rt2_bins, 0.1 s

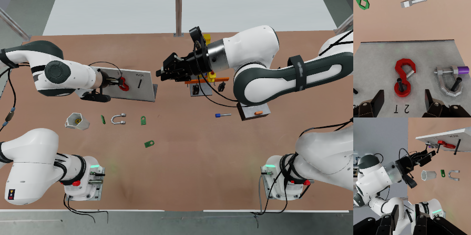R 289 75 456, -3 90 -43, 4 -43 -90, 30. L 414 345 229, 47 -8 -88, 15 99 -1, 67. Camera -53 19 935, 36 1 -93, -1 -100 -1

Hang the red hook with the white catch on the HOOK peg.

0 128 128 128 128 128 128 167 128 127 127 128 129 128 61
